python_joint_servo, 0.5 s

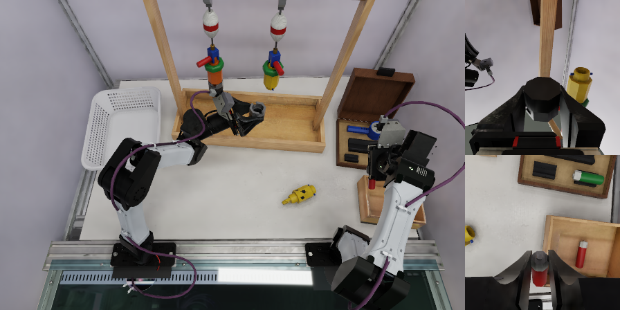R joints -31 52 55 -55 -16 -26, 209 -390 186, 66 -6 -75, -1 -100 8, 18. L joints -32 106 56 67 38 -10, 371 -52 246, 32 -92 23, 94 33 0, 47. Camera -180 3 948, 50 2 -87, 0 -100 -2
right.servo_j([-0.533, 0.901, 0.959, -0.956, -0.279, -0.447])
right.gripper.move(0.018)
left.servo_j([-0.561, 1.858, 0.983, 1.162, 0.655, -0.175])
left.gripper.move(0.047)

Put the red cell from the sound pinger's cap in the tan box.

right.servo_j([-0.750, 1.406, 1.038, -0.974, -0.106, -0.574])
right.gripper.move(0.004)
left.gripper.move(0.032)
